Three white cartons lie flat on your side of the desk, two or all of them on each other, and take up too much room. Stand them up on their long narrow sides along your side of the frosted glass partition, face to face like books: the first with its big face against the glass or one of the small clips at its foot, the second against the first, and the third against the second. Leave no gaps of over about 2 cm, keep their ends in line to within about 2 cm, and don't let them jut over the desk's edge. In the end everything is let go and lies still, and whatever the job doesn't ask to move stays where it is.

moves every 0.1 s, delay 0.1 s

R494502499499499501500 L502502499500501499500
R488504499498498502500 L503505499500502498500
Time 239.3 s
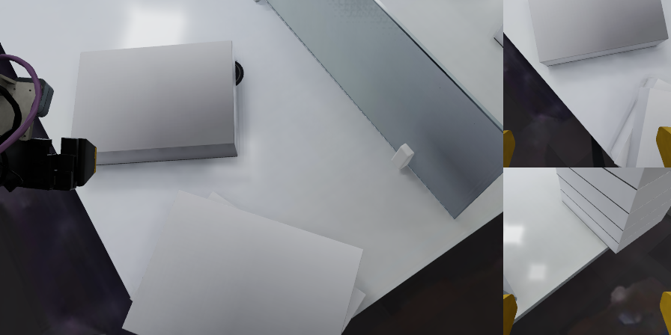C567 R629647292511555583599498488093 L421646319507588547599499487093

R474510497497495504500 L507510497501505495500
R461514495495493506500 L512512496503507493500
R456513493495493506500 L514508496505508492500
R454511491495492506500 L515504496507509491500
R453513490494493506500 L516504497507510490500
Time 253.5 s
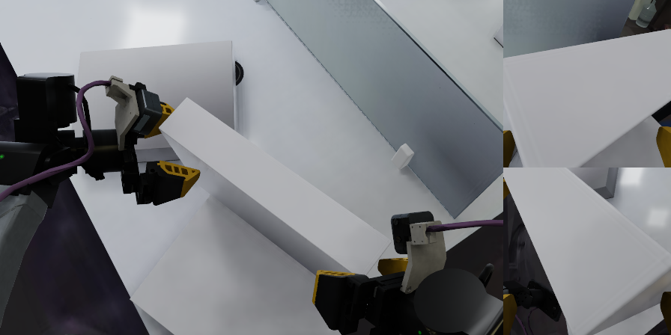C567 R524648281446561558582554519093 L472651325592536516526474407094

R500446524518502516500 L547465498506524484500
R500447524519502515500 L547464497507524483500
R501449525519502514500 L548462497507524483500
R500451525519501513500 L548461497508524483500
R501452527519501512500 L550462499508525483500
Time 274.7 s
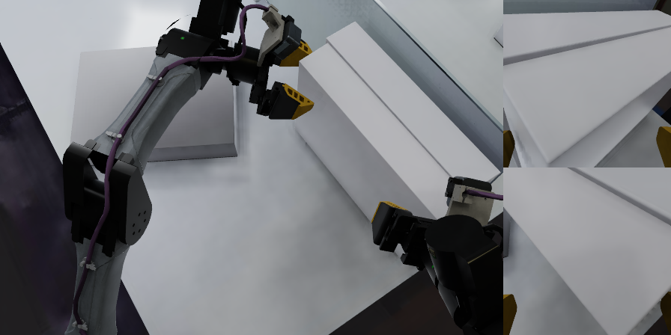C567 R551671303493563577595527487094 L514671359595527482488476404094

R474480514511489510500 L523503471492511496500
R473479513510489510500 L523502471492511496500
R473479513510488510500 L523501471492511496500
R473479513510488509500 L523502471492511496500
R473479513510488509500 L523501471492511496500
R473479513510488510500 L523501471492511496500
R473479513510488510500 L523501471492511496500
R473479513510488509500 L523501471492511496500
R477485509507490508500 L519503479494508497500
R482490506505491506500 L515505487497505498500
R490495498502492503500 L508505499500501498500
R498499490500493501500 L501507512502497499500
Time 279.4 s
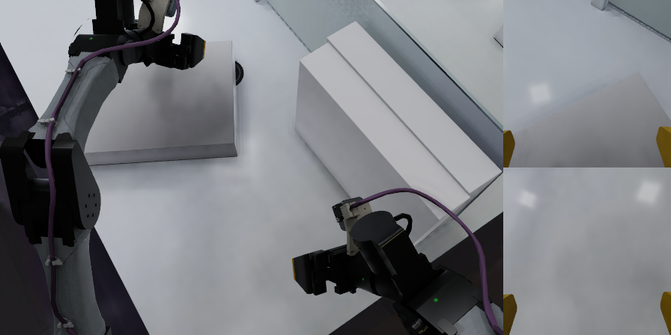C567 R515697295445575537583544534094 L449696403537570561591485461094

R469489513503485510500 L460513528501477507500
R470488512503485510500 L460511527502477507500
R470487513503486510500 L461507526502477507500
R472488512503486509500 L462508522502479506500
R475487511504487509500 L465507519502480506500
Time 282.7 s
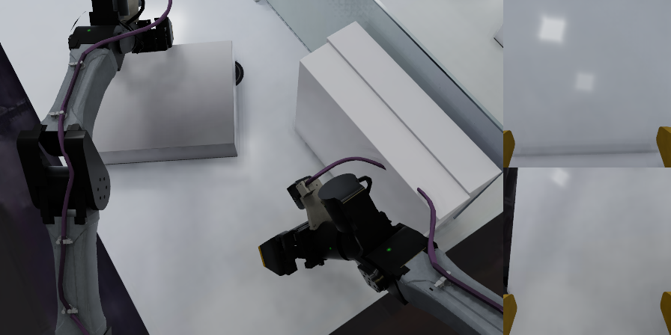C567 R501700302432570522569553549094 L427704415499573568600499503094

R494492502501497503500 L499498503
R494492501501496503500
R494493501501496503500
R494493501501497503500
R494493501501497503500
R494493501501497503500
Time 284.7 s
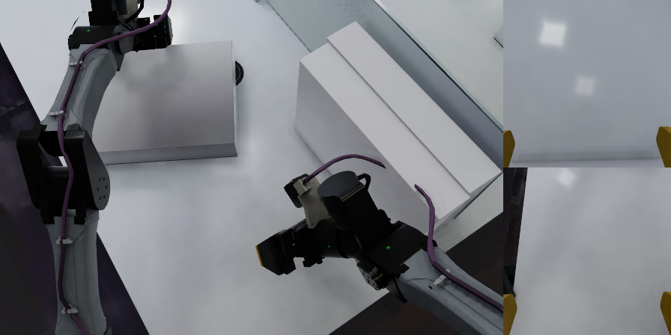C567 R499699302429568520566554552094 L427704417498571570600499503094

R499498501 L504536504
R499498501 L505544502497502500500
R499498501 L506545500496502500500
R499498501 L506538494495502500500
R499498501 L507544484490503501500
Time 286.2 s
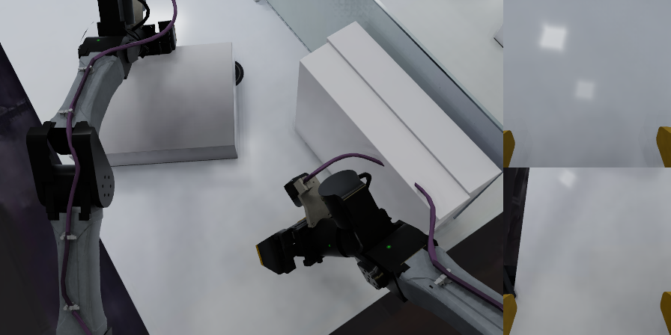C567 R499698302429567520566554552094 L427712419498571571600499503094

L513553446469504501500
L513553447470504501500
L513552449471504500500
L513552449471504500500
L513552449471504500500
L513552449471504500500
L513552449471504500500
L513552449471504500500
L513552449471504501500
L513552449471504501500
L500500500500500500500
hold
L501502498
L504504497
L504508500498502500500
L504512504497504501500
L504517506497504501500
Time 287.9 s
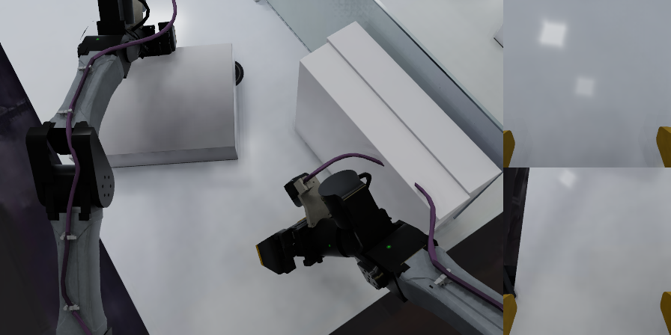C567 R499698302429567520566554552094 L427712420498571571600499504094

L505520505495504500500
L505526493491504500500
L506532484487504500500
L506537473484504501500
L507544466481504501500
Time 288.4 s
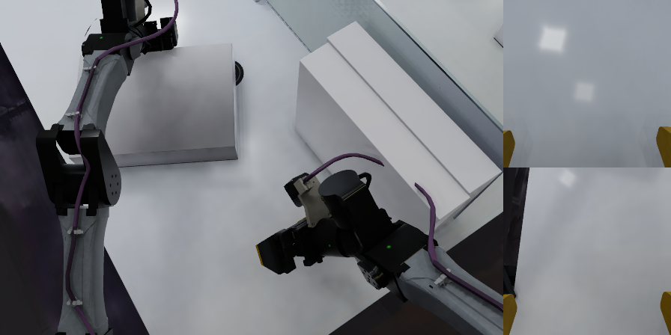C567 R499698302429567520566554552094 L427713423498569572600499504094

L508544458480504501500
L509543451480505501500
L510545438475505501500
L509546445475506502500
L510548440473505501500
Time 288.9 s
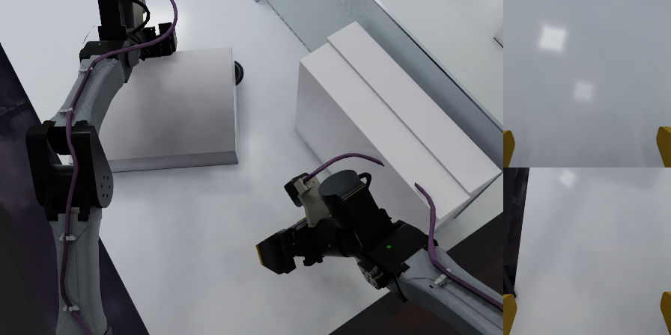C567 R499698302429567520566554552094 L427713417498570571600498504094

L511548446474505501500
L514550433470505501500
L514550440471505501500
L514550443472505500500
L517551435470505500500
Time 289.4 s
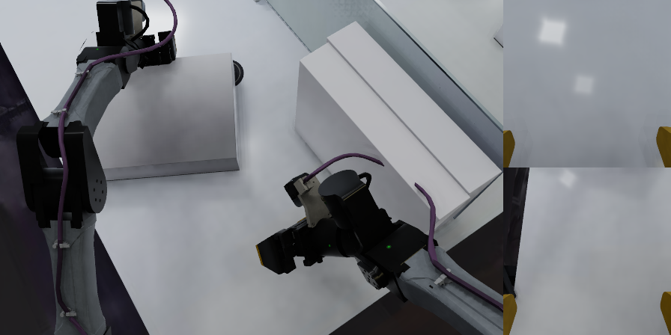C567 R499698302429567520566554552094 L427712413498572569600498504094

L516551436470505500500
L515551440471505500500
L500500500500500500500
L500500500500500500500
L500502498
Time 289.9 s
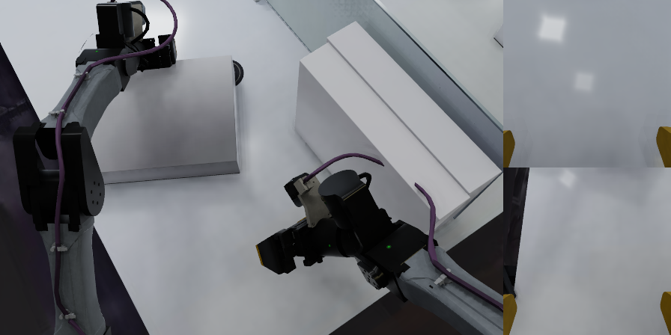C567 R499698302429567520566554552094 L427712410498574568600498504094

L503503497
L504508494496502501500
L504513491494502501500
L505518486491503501500
L505524482489503501500
L506529476485503501500
L507535470481503501500
L507539462476503501500
L506542455472503500500
L506543449469502500500
L506543444468503500500
L508543438466503500500
L510542432465503500500
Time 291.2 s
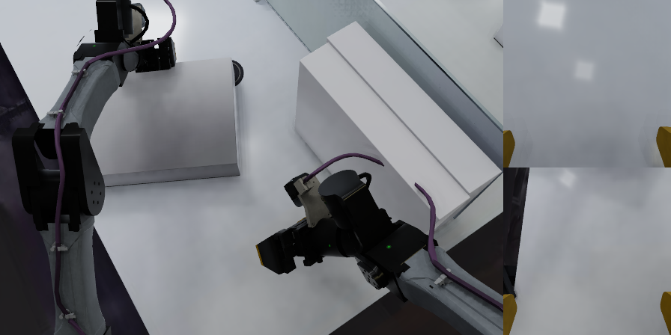C567 R499698302429567520566554552094 L427713406498580560600499505094

L510542435467503500500
L509542438469504500500
L509541441470504500500
L512542433467504500500
L511542433467504500500
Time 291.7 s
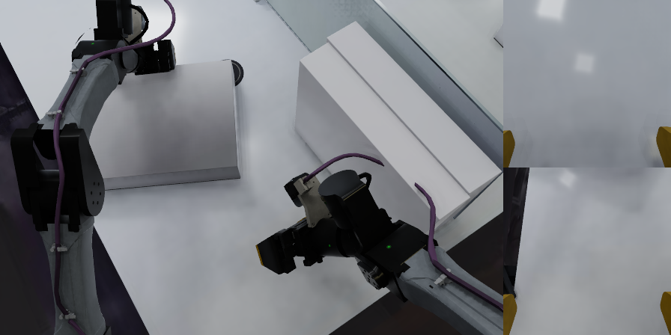C567 R499698302429567520566554552093 L427713404498582558600499506094

L511542435467504500500
L511541438469504500500
L511541440470504500500
L510541441470504500500
L513541431466504500500
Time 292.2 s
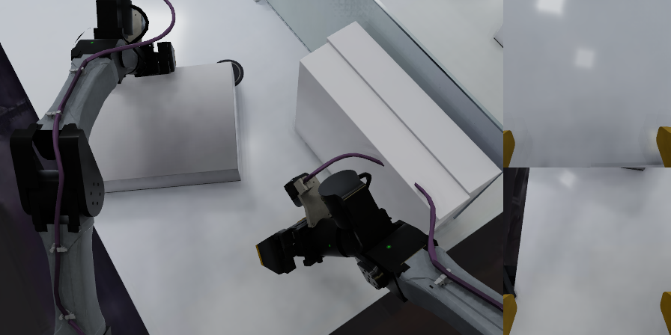C567 R499698302429567520566554552093 L427713403498583555600499506094

L513541431466504500500
L513541433467504500500
L512541436469505500500
L512541438469505500500
L512541438470505500500
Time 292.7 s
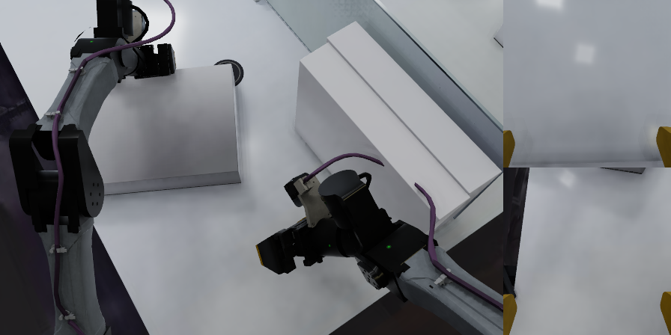C567 R499698302429567520566554552093 L427713401498585553600499506094

L512541438470505500500
L512541439470505500500
L512541438470505500500
L512541439470505500500
L512541439470505500500
L512541439470505500500
L512541439470505500500
L512541439470505500500
L500500500500500500500
hold
L501502498
L504503496
L505507503498502500500
L506510509498504501500
L506515514498503501500
L507516513497503500500
L507514508496503500500
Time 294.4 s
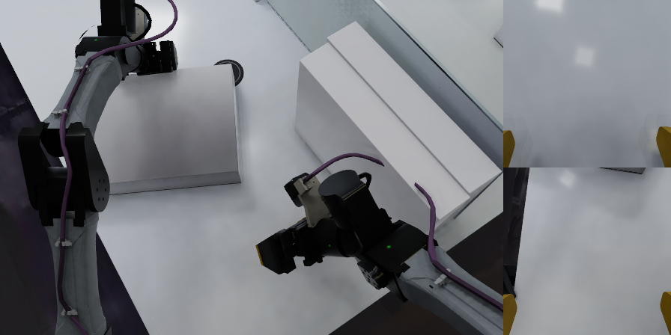C567 R499698302429567520566554552093 L428717407498584555600499506093

L507513503496503501500
L508514491493503500500
L508515481490504500500
L508517474488504500500
L509521468486504500500
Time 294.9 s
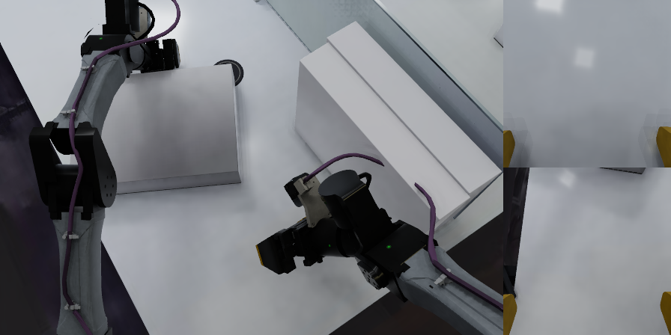C567 R499698302429567520566554552093 L428719409498584555600498506093

L510522462486504500500
L512521456485504500500
L514520453485504500500
L517518455487505500500
L521515455487506500500
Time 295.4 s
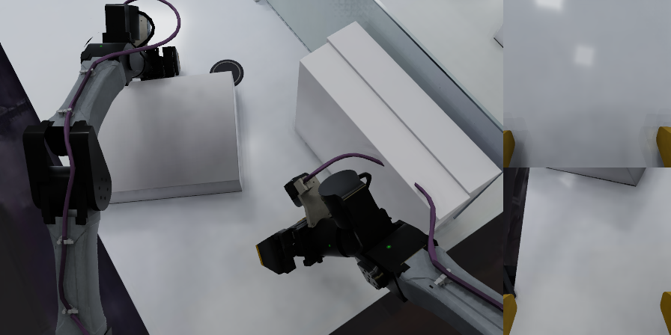C567 R499698302429567520566554552093 L428722403498585553600498507093

L524512455488507499500
L525511454488507499500
L527510452488507499500
L528510451487507499500
L529510449487507498500
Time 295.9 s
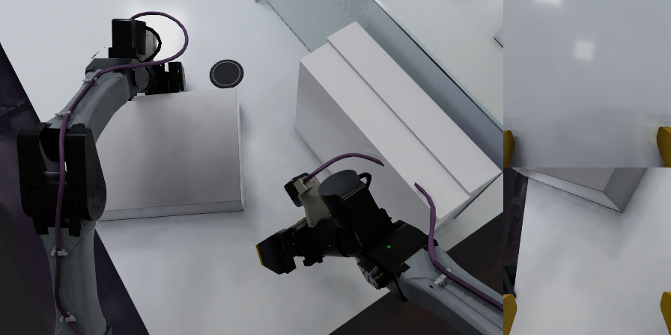C567 R499698302429567520566554552093 L433722394498586551600499504093

L529510447487508498500
L528511444487508499500
L529511442486508499500
L528511441486508499500
L528511439486508499500
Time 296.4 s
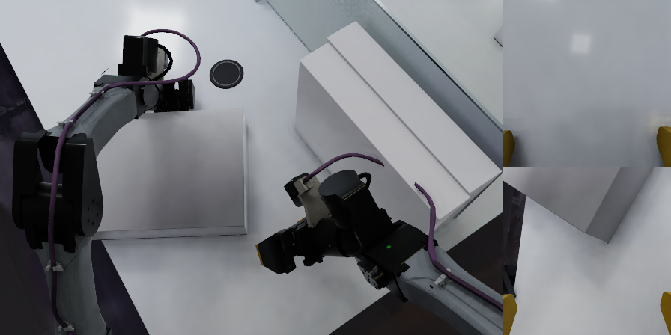C567 R499698302429567520566554552093 L438722383500587549600499501093

L526511437485508499500
L526511435485508499500
L525511434485507500500
L524512432485507500500
L523511432485507500500
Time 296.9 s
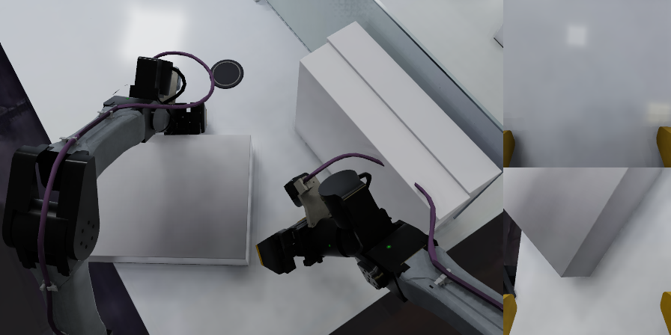C567 R499698302429567520566554552093 L445722369503589546600499496093

L516511444486506500500
L513510447487505500500
L512510449487505500500
L512510446487505501500
L510509452487504501500
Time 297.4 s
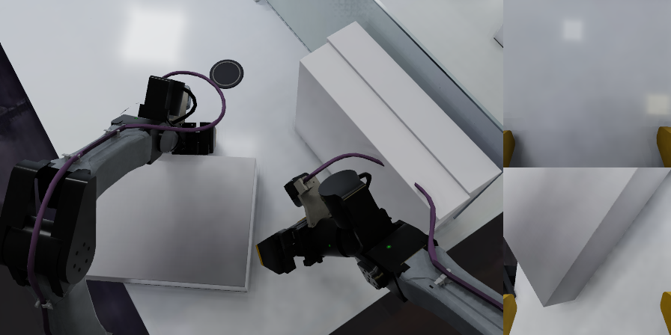C567 R499698302429567520566554552093 L450722360504590544600499492093

L509508455488504501500
L507507457489504501500
L507507457489504501500
L507506459490504501500
L505505463490504501500
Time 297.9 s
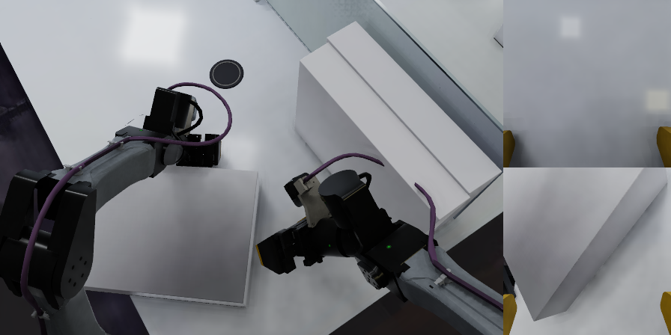C567 R499698302429567520566554552093 L452722355505590543600499490093

L506503463492504501500
L507500464494504501500
L506500467494504501500
L505500472494504501500
L503500478494503501500
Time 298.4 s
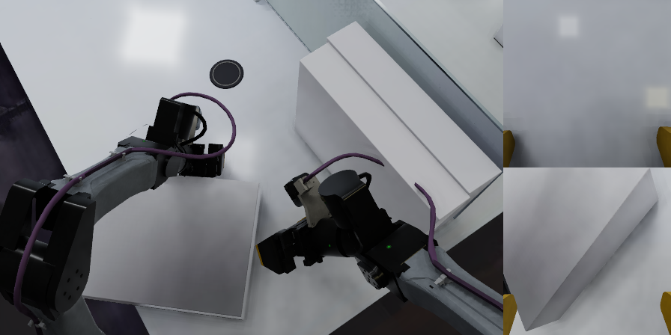C567 R499698302429567520566554552093 L454722350506590543599499488093

L502500478494502501500
L502500478494502501500
L502500478494502501500
L502500477494503501500
L502500477494503501500
L502500480494502501500
L501500483494502500500
L500500484494502500500
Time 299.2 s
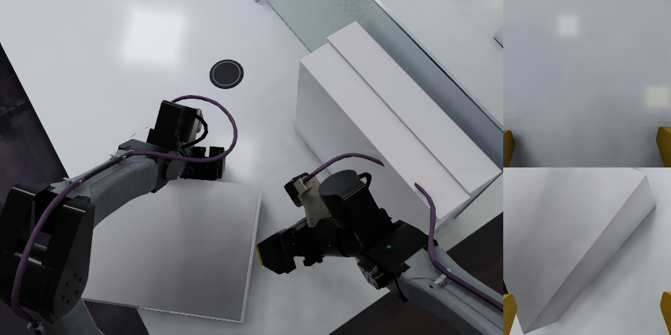C567 R499698302429567520566554552093 L454722349506590543599499487093

L501500484494502500500
L499491490496501500500
L498481496498501500500
R499501501 L494477494498503499500
R498501501 L490474493499504497500
R496501502 L482467491500508493500
R494500503 L475463488501511489500
R492500504 L474465484501513488500
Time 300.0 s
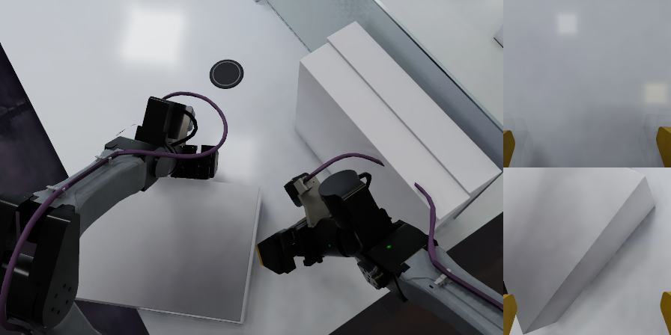C567 R499697302428567520565554552093 L446714347511590543599495486093

R491501505500499500500 L476468480501515487500
R491505505 L480470477501518486500
R491508504 L479471474501519484500
R493510502498499498500 L490477479501516488500
R492509501498499498500 L491479476502516486500
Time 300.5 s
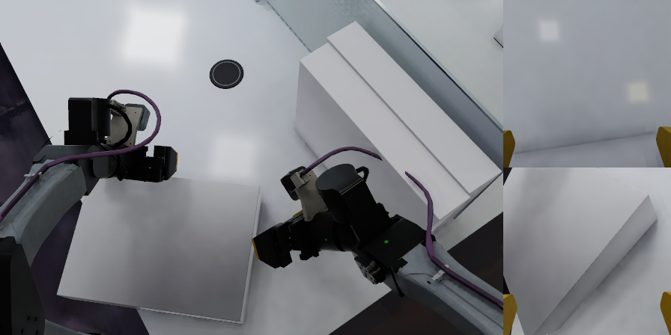C567 R497696305428566521565554553093 L432705343526587543596482477093

R490509501498499498500 L489480473502517485500
R489510501498498498500 L481477468503518482500
R491511500497499498500 L488478475503515486500
R491511500497499498500 L493479473504516484500
R491511499497499498500 L493479472505517482500
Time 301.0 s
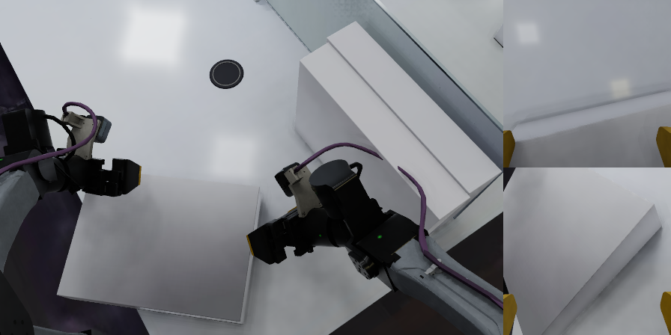C567 R495696306427565521564554554093 L423703335541583539590470468093

R489511500497498498500 L485478471507516481500
R490511499497499498500 L484480473507514481500
R491511499497499498500 L492482477507515482500
R492511498497499498500 L498485480506514483500
R493511499497499498500 L500484483506511485500
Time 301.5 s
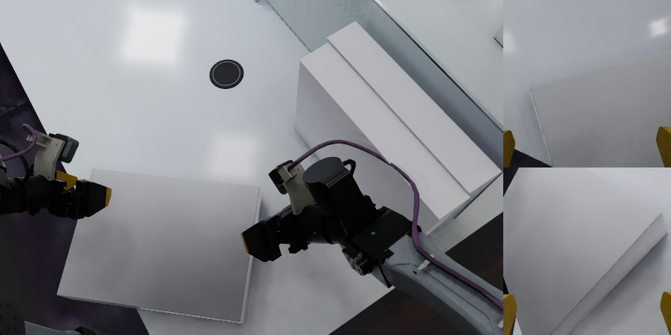C567 R493695307427565521563554555093 L412702326557574536581458459093

R493512498497499498500 L502483486505509486500
R494512498497499497500 L503483489505507487500
R494512497497499497500 L505483493504506489500
R494512498497499497500 L505484493504505489500
R495513497497499497500 L504484494504504489500
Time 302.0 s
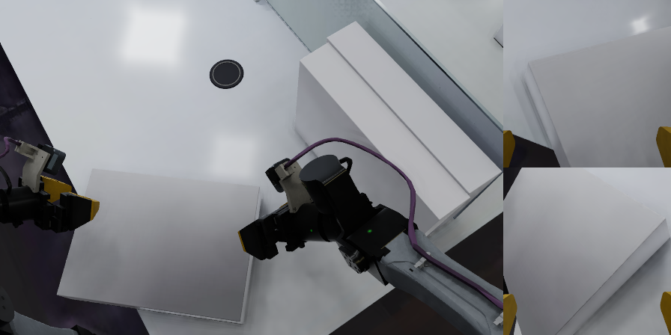C567 R492695308426564521563554556093 L409701322564569533574454451093

R496514497496499497500 L502485493503503489500
R496514496496499497500 L501485493503502489500
R496513496496499497500 L502484495503502489500
R496513496496499497500 L505484497503501490500
R496513496496499497500 L507484498503501491500
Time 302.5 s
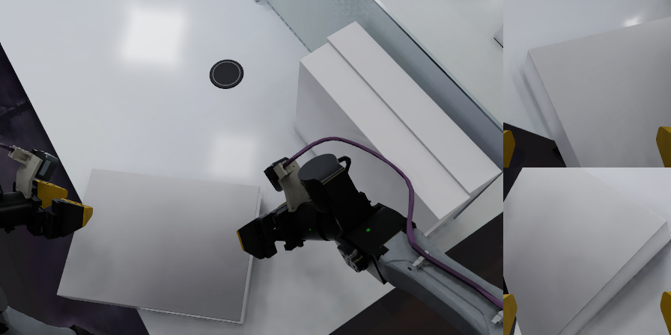C567 R491695308426564521563554556093 L407702320567567532572452450093

R496514495496499497500 L508484499502500491500
R497514495496499497500 L508484499502500491500
R497514495496499497500 L507484500502500491500
R497514495496499497500 L507484500502500491500
R497514495496499497500 L507485500502499491500
